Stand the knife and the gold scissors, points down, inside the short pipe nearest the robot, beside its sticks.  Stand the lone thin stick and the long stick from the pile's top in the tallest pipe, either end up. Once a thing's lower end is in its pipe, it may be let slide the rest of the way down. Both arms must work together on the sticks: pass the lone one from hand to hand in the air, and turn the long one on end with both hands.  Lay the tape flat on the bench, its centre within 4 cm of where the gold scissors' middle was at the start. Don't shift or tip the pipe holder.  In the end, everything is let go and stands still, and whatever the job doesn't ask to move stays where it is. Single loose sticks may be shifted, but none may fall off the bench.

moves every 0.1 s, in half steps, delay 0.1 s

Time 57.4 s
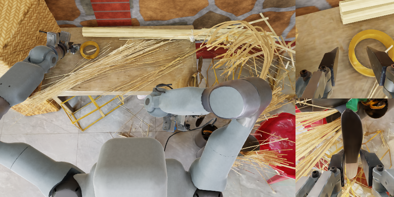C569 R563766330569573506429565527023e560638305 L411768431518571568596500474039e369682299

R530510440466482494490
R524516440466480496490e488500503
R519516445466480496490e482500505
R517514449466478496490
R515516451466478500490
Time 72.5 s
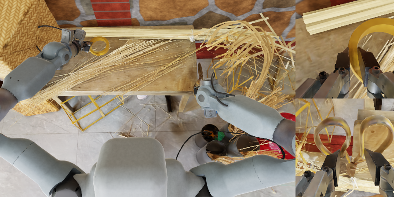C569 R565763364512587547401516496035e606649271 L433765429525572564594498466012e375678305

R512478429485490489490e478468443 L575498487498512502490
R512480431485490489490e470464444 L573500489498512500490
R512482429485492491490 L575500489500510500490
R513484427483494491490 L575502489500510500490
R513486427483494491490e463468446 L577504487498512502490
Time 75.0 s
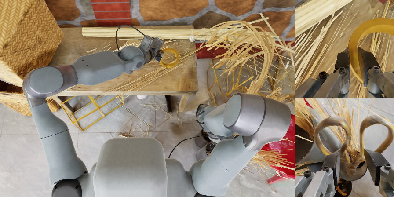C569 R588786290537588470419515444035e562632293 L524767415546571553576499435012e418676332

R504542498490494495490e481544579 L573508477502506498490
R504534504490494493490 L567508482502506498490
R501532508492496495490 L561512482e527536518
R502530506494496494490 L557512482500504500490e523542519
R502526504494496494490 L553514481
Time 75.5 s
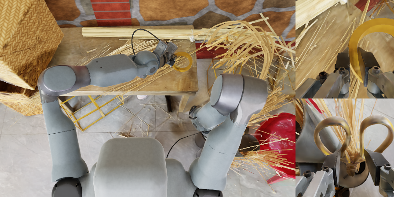C569 R588795293542585468422515439035e559641309 L538770410549571552573499432012e425681336

R502522502492496497490e510534535 L549512483500504500490
R504520502492498497490e516532529 L541512485
R502520500494500496490 L537514486e515538511
R502516498494498496490 L531518488500502500490e509546511
R504514498494498496490 L529524486
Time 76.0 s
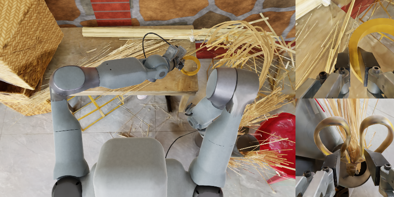C569 R587801296545582466425514436035e558649317 L549774406549571550572500430012e431688339

R504512498494498496490 L522524493
R504512498496498496490e509522517 L518522495
R506510496496500496490e511522515 L512522497e502536506
R503510492494500496490 L508524498e498542506
R504508494494500496490 L508522496
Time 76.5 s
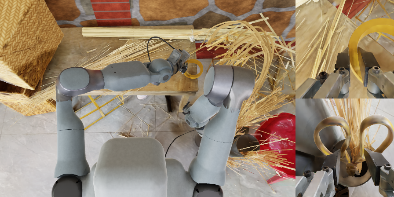C569 R587804297547581465426514434035e558653321 L552779405550571550571500430012e433695340

R504508494496500496490 L504518502
R505504492 L504514502
R503500490e512506503 L506514500e498528502
R503498490e514504499 L508514496e498532502
R503498488 L506514496
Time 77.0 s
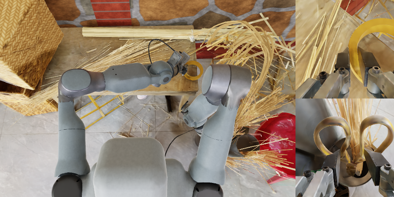C569 R587806298548580465427515433035e558655323 L553783405550571550571500430012e433700341

R505498488 L502510502
R505498488 L502510502
R503498492 L502506500
R504498494 L504504498e498512500
R502498496 L504502500e498512500
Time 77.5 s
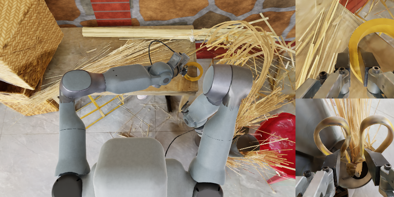C569 R588806297548580464427515434035e559656323 L553785405550571550572500430012e433703341

hold
hold
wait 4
R500500500500500500517 L500500498500502500519
R500500500500500500517 L500500498500502500519
R500500500500500500514 L500500500500500500515
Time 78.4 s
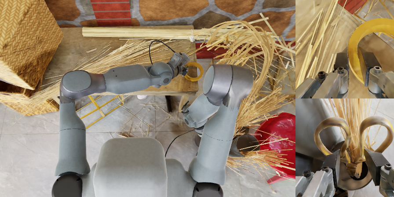C569 R588805297549579463427514434040e559656323 L554785405550571550571500430019e433705341

R498502502500500502505 L502500498500500500505
hold
hold
hold
hold
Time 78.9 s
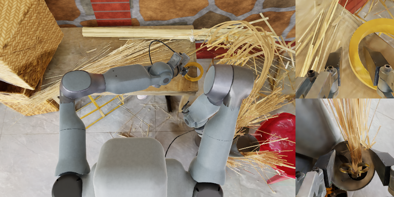C569 R588805296548579463426514434050e560655322 L553785406550571550571500430029e433704341

hold
R481470515510498507500 L498466496
R464438530519496517500 L494432492
R456422531523494521500 L488410493
R458418527523496521500e516402365 L481414487
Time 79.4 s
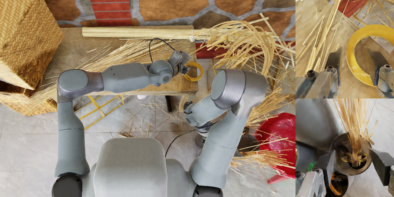C569 R583797301543586471427514433050e562645313 L553777404550571550571499430029e431701341

R475450512513498513500e489440419 L485438485
R496484504 L491458491
L494476492
L492480497
Re478498505 L494482498e498474494
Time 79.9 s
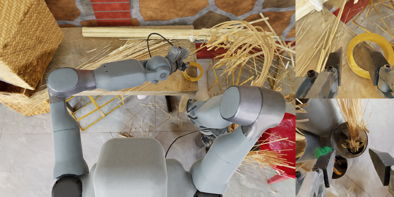C569 R579789304536591479426514434050e563634297 L550765401550571550571499430029e427693339

Re476498506 L494484498e498472494
L494484498
L496486496
L494488500
L494492502
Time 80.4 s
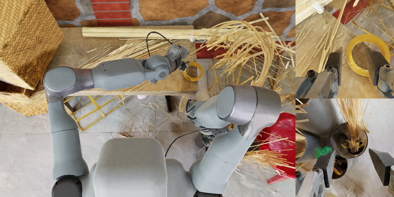C569 R579789304536591479427514434050e561634298 L549761400550571550571500429029e426689338

L496496502
hold
hold
hold
hold
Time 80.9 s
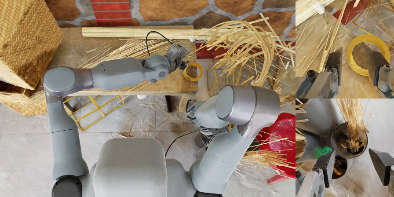C569 R579789304536591479427514434050e560634298 L549761400550571550571500430029e425689338

hold
hold
hold
hold
hold
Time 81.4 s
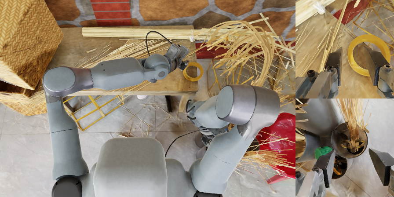C569 R579789304536591479427514434050e560633298 L549761400550571550571500430029e425689338

hold
hold
hold
hold
hold
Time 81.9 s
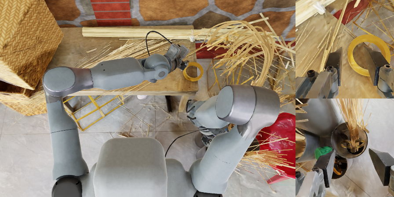C569 R579789304536591479427514434050e560633298 L549761400550571550571500430029e425689338

done
